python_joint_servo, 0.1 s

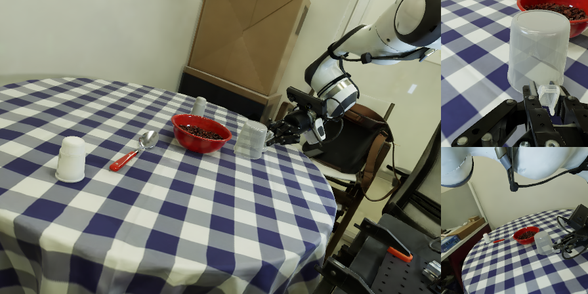R joints -36 67 -14 -70 59 83 32, 544 -259 36, 17 89 -42, 98 -18 0, 21. Camera 187 495 306, 51 -77 -37, -73 -62 29
arm.servo_j([-0.629, 1.177, -0.238, -1.214, 1.025, 1.447, 0.554])
arm.gripper.move(0.021)

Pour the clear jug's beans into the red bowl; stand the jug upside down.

arm.servo_j([-0.632, 1.173, -0.238, -1.222, 1.025, 1.444, 0.550])
arm.gripper.move(0.000)
